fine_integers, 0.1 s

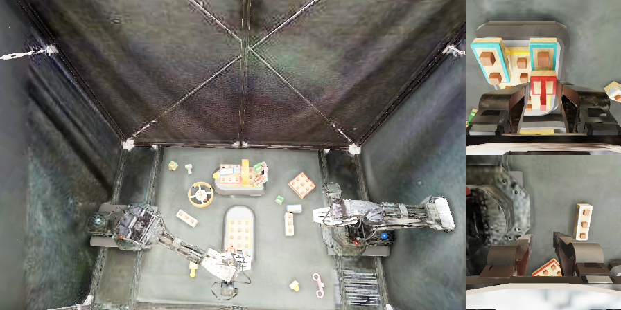R 1 -333 201, -1 0 -100, 0 100 0, 27. L -107 33 114, 35 0 -94, 2 100 1, 30. Camera -219 19 1228, 44 2 -90, 3 -100 0
95,-33315,20079,52,-31318,-19,2684,-10733,3335,11450,247,27828,65,3043

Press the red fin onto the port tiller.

98,-33315,20081,56,-31317,-25,2724,-10728,3536,10339,259,27831,185,0
